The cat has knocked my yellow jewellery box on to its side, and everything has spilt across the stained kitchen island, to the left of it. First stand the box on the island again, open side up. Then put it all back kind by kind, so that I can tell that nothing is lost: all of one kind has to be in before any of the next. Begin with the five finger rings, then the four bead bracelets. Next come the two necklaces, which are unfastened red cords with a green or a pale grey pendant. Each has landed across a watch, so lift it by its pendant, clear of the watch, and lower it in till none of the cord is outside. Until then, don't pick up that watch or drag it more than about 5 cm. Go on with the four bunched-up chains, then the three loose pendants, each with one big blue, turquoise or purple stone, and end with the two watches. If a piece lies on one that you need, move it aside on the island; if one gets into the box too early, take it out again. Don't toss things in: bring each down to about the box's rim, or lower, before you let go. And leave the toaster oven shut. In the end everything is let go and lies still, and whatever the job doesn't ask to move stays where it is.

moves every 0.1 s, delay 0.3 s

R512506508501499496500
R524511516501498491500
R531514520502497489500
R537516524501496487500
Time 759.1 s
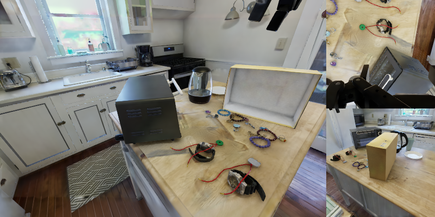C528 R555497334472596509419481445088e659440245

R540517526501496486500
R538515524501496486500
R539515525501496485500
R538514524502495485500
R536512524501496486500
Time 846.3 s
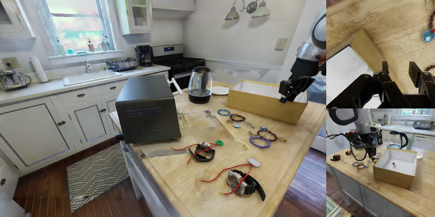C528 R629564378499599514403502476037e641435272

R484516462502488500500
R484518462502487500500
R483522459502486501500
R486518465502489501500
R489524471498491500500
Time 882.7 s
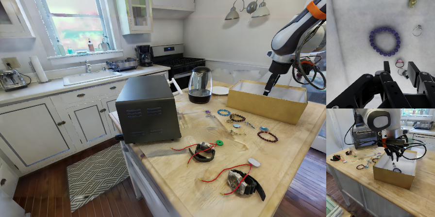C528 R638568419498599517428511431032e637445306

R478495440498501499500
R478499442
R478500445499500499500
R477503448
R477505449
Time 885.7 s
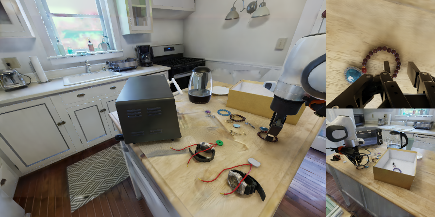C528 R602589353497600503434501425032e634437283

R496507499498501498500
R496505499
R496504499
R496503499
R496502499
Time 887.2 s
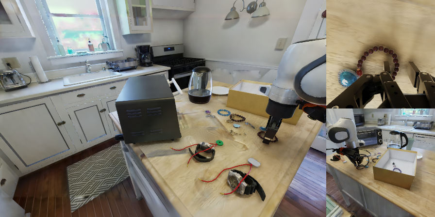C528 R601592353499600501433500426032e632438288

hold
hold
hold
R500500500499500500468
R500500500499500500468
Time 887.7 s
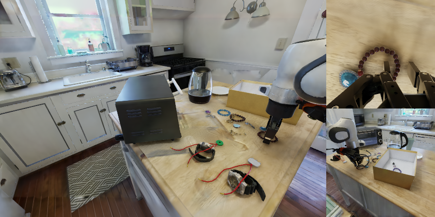C528 R601593353500600501433500426032e632438288

R500500500500500500471
R500500500500500501481
R500500500500500501491
R500500500500500501492
R500500499500500501492
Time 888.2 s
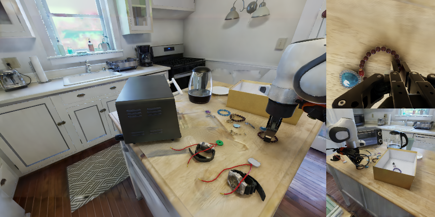C528 R601592353500600500433500426009e632438288

R499500499500500501493
hold
hold
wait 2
R500480500506499502493
R500460501511500505493
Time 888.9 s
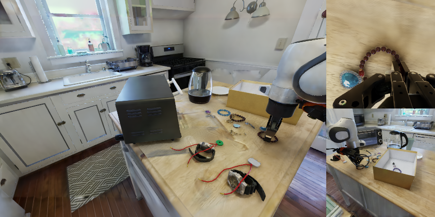C528 R601592353500600500432500427007e632438287

R505443505513500506493
R510431505514500505493
R518429509510500503493
R526431512506500501493
R530434517503500500493
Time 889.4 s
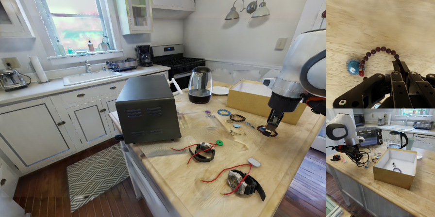C528 R600584356496600508432503426007e636436280

R531437521
R524456516
R516474510
R510489503
R507497501
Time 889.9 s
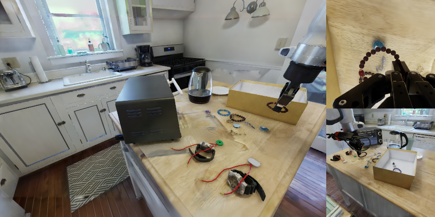C528 R607561362493599515432506427007e646435259

R507498501
R506498501
R506497502
R504497502
R501498501
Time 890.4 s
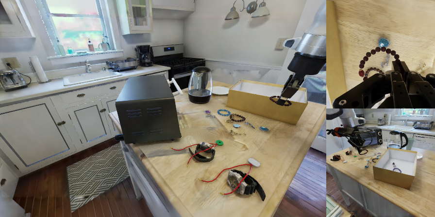C528 R609557363493599515432506427007e647436256

hold
R498500499
R497500499
R498500499
R498500499
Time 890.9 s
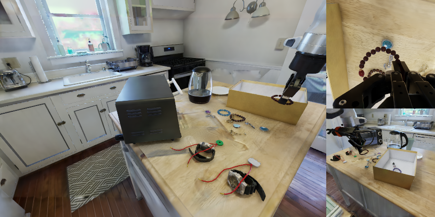C528 R611556364494599514433507426007e648436256

hold
hold
hold
hold
hold
R510500511501502499493
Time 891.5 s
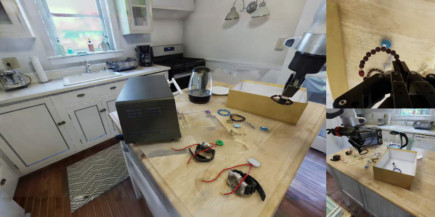C528 R610556363494599514432507427007e648436256

R520500522501505499493
R528500532501507499493
R534502539500508499493
R536505543500508498493
R536507544499507498493
R535507545499507498493
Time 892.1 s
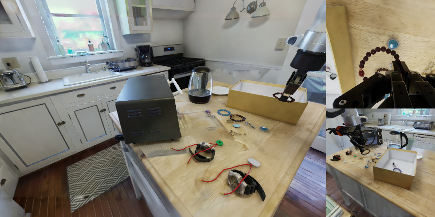C528 R615555368495599516429507430007e648436257

R535507545499506499493
R535507545499506499493
R535508545499505499493
R535508545499505499493
R534508544499505499493
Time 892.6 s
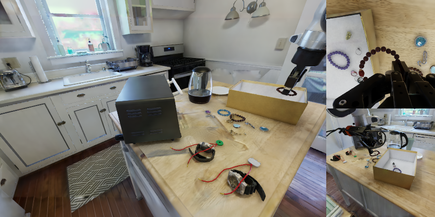C528 R627554381497599516421508439007e646435267

R533510544499505500493
R533512543499505501493
R531513542499505501493
R528524539498505501493
R523534535498506502493
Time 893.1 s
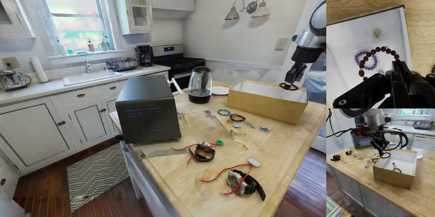C528 R640554395501599517416510447007e644436279

R519540530499505502493
R513534524500503502493
R508533519
R504530514501500502493
R502529511
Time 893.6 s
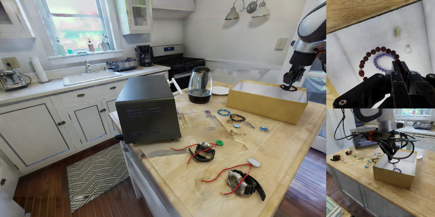C528 R649561405502599515411509455007e642439292

R502527510
R502524509501499502493
R502521509
R502519509
R501518509
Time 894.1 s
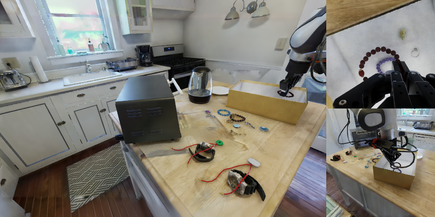C528 R651570407502599514410508457007e640441300

R501519508
R501518508501499502493
R500516507501499502525
R500513507502499502525
R500510508502499502523
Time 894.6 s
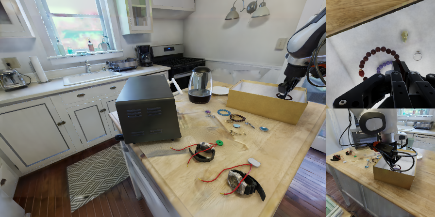C528 R651573407503599514410508457007e639443302

R500509507502499502514
R500509507
R500509506
R500508505
R500506504
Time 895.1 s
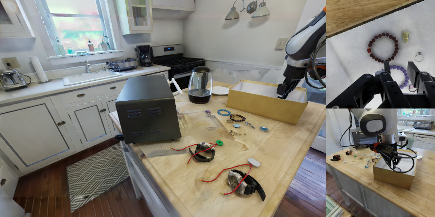C528 R651575408502599514410508457032e639443304

R500503503
hold
hold
hold
R499499499
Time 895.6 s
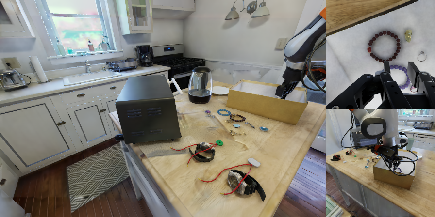C528 R651577409501599515410507457032e639444305

R499499498
R499499498
R500499498
R500499498
R500499498
R500499498
R500499498
R500499498
R500499498
R500499498
R500499498
R500499498
R493478498500501500500
R486457498501502501500
R470445498500505502500
R457441497500507502500
R451457497499508501500
R450475498499508500500
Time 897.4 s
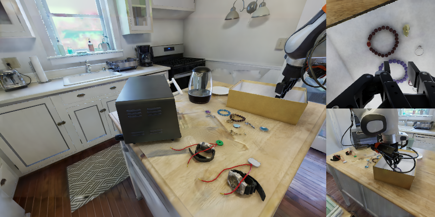C528 R649572410500599516410507457032e639443303

R453490499498508500500
R455499500498508500500
R456502501497508500500
R456502503498508500500
R455504505498508499500
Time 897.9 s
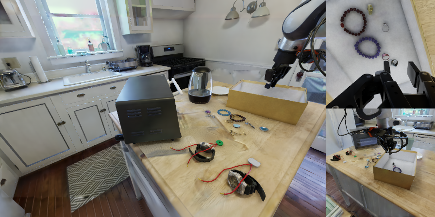C528 R630558409496598518407502464032e638439293

R454506506498509499500
R454508507497509499500
R455513508497508499500
R455516509498508499500
R456520509498508499500
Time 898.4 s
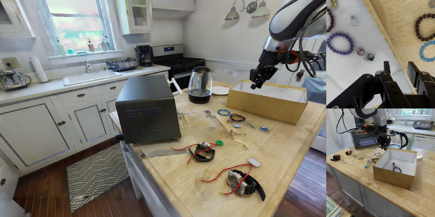C528 R612557408494598517404499472032e635439294

R456524510498508499500
R456527511499508500500
R456529512499509500500
R457533512499509500500
R458536512499509500500
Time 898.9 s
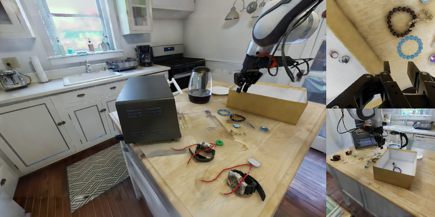C528 R595562407493599515402496480032e630441298

R459538513499509501500
R467543512497507499500
R474545512495505498500
R481543512494504497500
R485539511494503497500
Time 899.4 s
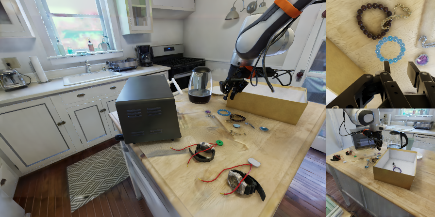C528 R581572407493599513401495488032e623446305

R488530509495503497500
R490525507495503497500
R492521506494503497500
R493519504494503498500
R494517504495503498500
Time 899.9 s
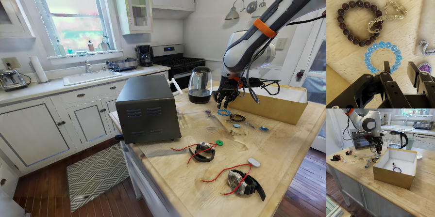C528 R576584408496600508401497490032e617453313

R495517504496502498500
R496517504496502498500
R496515503496502498500
R496514503496502498500
R496513504496502498500
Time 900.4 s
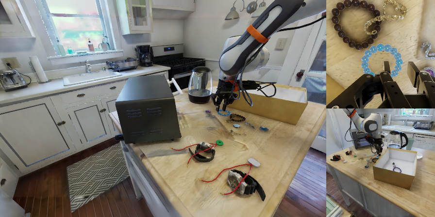C528 R576588409498600504400498490032e615456316

R496511504497502498500
R496511504497502499500
R496510503498502499500
R496509502498502499500
R497508502498502499500
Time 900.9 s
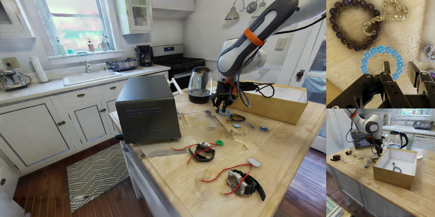C528 R575590409499600502400499490032e614458318

R496507503498502499500
R496507503498502499500
R497507503498502499500
R497507502
R498506502
R498503501
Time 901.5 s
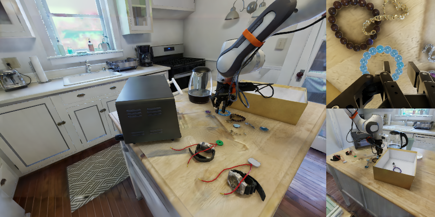C528 R575591409499600501400499491032e614459318

hold
hold
R500498499
R501499499
R501499498
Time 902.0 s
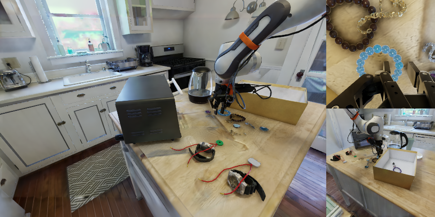C528 R574593410500600500400500492032e613461320

R501499498
R501499498
R501499498
R501499498
R501499498
R501499498500500500468
R501499498500500500468
R501499498500500500472
R501499498500500500482
R501499498500500500491
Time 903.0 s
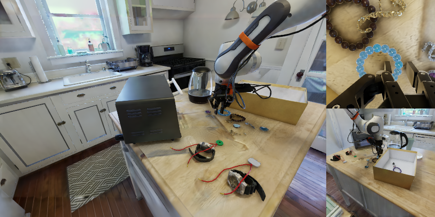C528 R574593410500600500400500492024e613461320

R501499499500500500491
R500499499500500500491
hold
hold
hold
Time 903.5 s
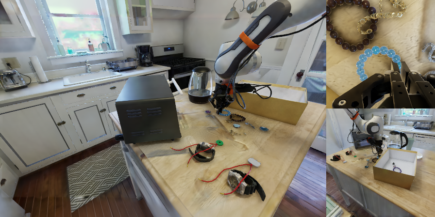C528 R574593410500600500400500492009e613460319

hold
R500475501507500503491
R501451502513500506491
R505430503514500506491
R511418500512500505491
R517415501508500502491
R521417502505499500491
R518444501
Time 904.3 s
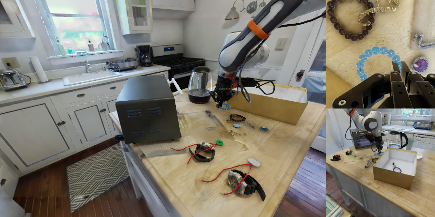C528 R574577411494599510400495493009e618453312

R513470501501498498491
R509493502501497497491
R507505503501497496491
R506507504501497496491
R506505506501497497491
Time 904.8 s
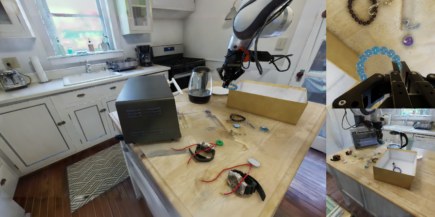C528 R577555411491599514400492494009e625444301

R504503507501498498491
R502502507
R500501506
R498500506
R498499505
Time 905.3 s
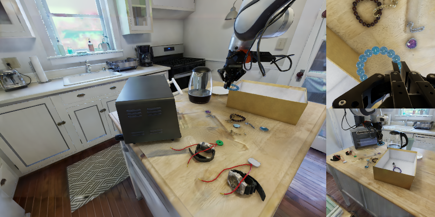C528 R579556411493599514400494493009e625444301

R498499504
R499500503
hold
hold
hold
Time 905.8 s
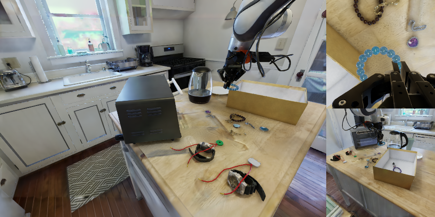C528 R579556412494599514400495492009e624444302

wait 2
R514499505500503500492
R528499510500506500492
R539499515500509500492
R544500517500510501491
R545500518500511501492
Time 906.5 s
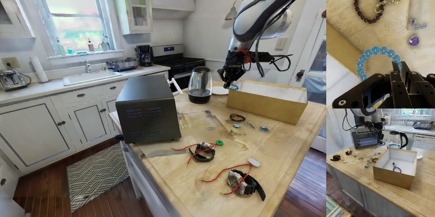C528 R582556413494599515400495494009e625444302

R543500517499511501491
R541501517499511502492
R541501517499512502491
R539501517499512503491
R539503517499513503492
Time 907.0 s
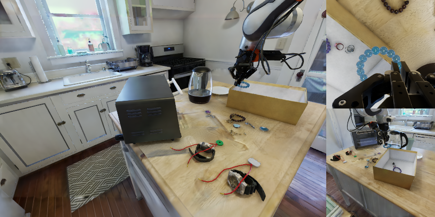C528 R598556420497599516400497504009e627445304

R539505517498513503491
R539506517498513503492
R534517515498513503491
R528527513498513504492
R522533511498512504492
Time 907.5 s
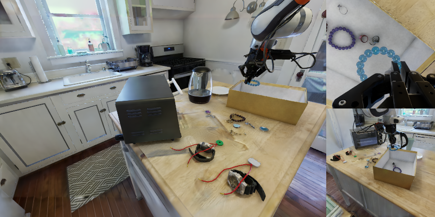C528 R616557427500599517402496518009e630446308

R512527509499510503491
R505525507499508503491
R499522504500507503491
R497520503500506503492
R498519502500506503492
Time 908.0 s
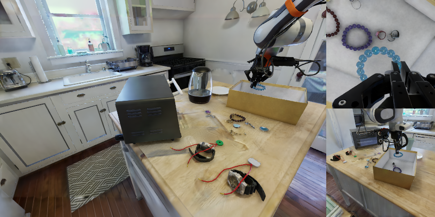C528 R626565431500599516404496527009e630450313

R497517501499506503491
R497514500499506504492
R497512500499505504491
R497511501500505504491
R497510501500505503492
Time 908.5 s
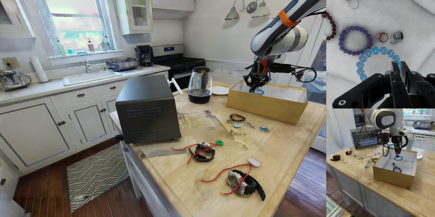C528 R626572431501599515405496530009e629453317

R497510501500505503492
R496508500500505503528
R496505500500504504528
R496503500500504504526
R496502499499504504516
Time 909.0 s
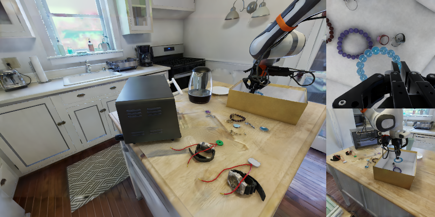C528 R627576432501599515405496531010e628454318

R496501499499504504507
R496501499499504504500
R496501499499503503500
R497501499
R498501499
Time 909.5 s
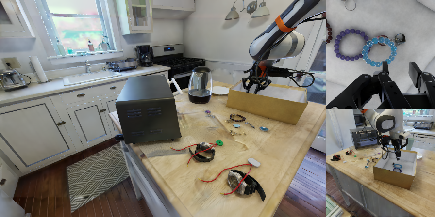C528 R626577432500599516405495532037e628454319

hold
hold
hold
hold
hold
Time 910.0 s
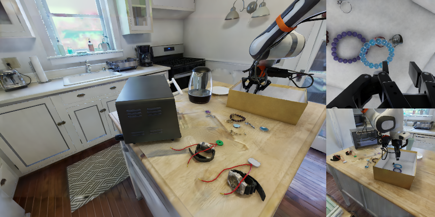C528 R626577432498599515406493535037e629454319

hold
hold
R497478496502502500500
R493457493503504501500
R482444481502507502500
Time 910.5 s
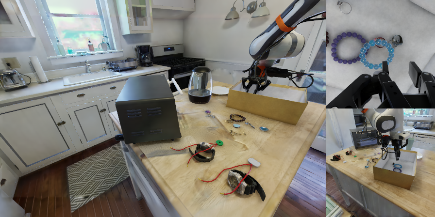C528 R625577432498599515406493535037e629454318

R472438468501510502500
R467454458500510501500
R467472451500510500500
R470488450499510500500
R473500451499509500500
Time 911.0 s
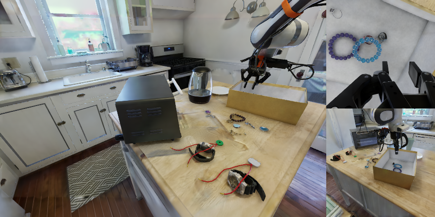C528 R619563431496598517410489542037e629450313

R475505453499509500500
R475506456500509500500
R475510459501509501500
R474513461502509501500
R474516462502509501500
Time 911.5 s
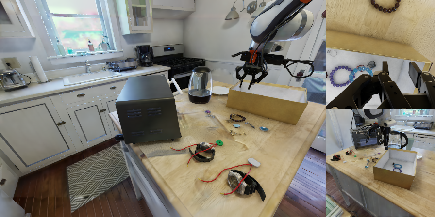C528 R605560416495599514416488554037e629444302

R475522463502509501500
R476526465502509501500
R478528467502508501500
R484533474499506500500
R490535481497504498500
